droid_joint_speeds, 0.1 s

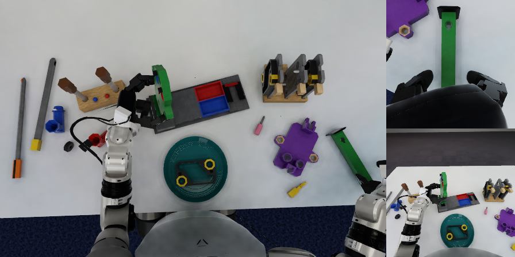R joints 25 -56 -27 2 -11 51 11, 160 -462 46, 36 18 -92, 45 -89 1, 57, tips -15 48 126, -17 115 124, -48 41 56. L joints -12 10 -1 -12 -3 42 -4, 349 77 129, 27 -95 -14, 96 27 1, 79, tips 16 33 125, 16 125 133, 47 35 55. Camera 155 15 692, 20 -1 -98, -3 -100 1

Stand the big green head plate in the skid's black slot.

[0.00, 0.00, 0.00, 0.00, 0.00, 0.00, 0.00, 0.43, 0.000, 0.000, 0.000, 0.000, 0.000, 0.000, 0.000, 0.000, 0.000, 0.03, 0.00, -0.03, 0.05, 0.00, -0.08, -0.01, 0.31, 0.000, 0.000, 0.000, 0.000, 0.000, 0.000, 0.000, 0.000, 0.000]
